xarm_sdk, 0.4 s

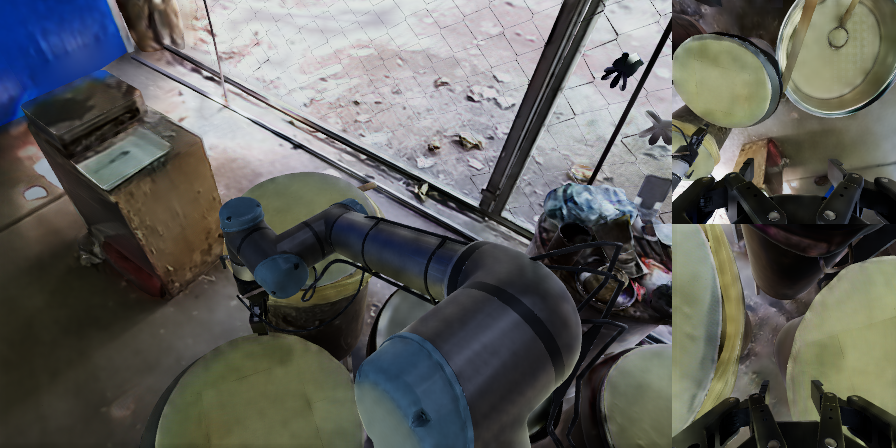R 620 -72 55, -12 7 -99, -85 51 13, 53. L 386 294 426, 49 0 -87, 1 100 1, 88. Camera 160 58 895, 54 -38 -75, -58 -82 0
right.set_servo_cartesian([620.3, -72.2, 55.0, 172.3, -0.1, -121.0])
right.set_gripper_position(514)
left.set_servo_cartesian([385.6, 294.3, 426.4, 179.4, 29.6, 179.3])
left.set_gripper_position(849)

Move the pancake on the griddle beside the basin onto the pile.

right.set_servo_cartesian([608.4, -67.4, 45.9, 172.1, -0.1, -121.2])
right.set_gripper_position(509)
left.set_gripper_position(850)
